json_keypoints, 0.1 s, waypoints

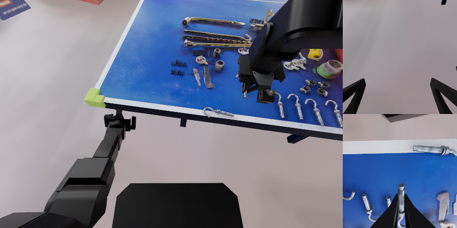R 506 -193 54, 3 0 -100, 17 99 0, 9. L 606 282 -289, 83 11 -55, 1 -98 -18, 99. Base. Camera 219 25 407, 50 0 -87, 0 -100 0
{"right": {"points": [502.6, -192.8, 174.2, 503.4, -207.0, 54.2, 508.3, -178.9, 54.2]}, "left": {"points": [506.5, 268.7, -223.5, 606.6, 223.1, -299.9, 605.2, 340.2, -278.9]}, "base": [0.0, 0.0, 0.000]}

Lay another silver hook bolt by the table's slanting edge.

{"right": {"points": [498.2, -191.7, 170.7, 500.2, -201.0, 50.7, 503.3, -181.2, 50.9]}, "left": {"points": [508.1, 268.5, -222.4, 607.8, 223.2, -299.5, 606.0, 340.4, -278.8]}, "base": [0.0, 0.0, 0.001]}
